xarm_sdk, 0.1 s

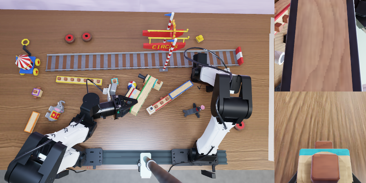R 338 -417 38, 0 -86 -51, -100 0 0, 31. L 213 15 146, 26 -95 -19, 24 -13 96, 31. Camera 40 21 912, 28 -2 -96, 0 -100 2
right.set_servo_cartesian([337.8, -416.9, 37.8, 179.9, -59.2, -89.9])
right.set_gripper_position(271)
left.set_servo_cartesian([213.4, 14.6, 146.2, 101.3, 11.3, 17.3])
left.set_gripper_position(277)

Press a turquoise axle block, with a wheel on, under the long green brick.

right.set_servo_cartesian([336.4, -415.0, 70.3, 179.4, -57.3, -88.5])
right.set_gripper_position(0)
left.set_servo_cartesian([213.2, 14.4, 146.2, 101.3, 11.3, 17.2])
left.set_gripper_position(0)
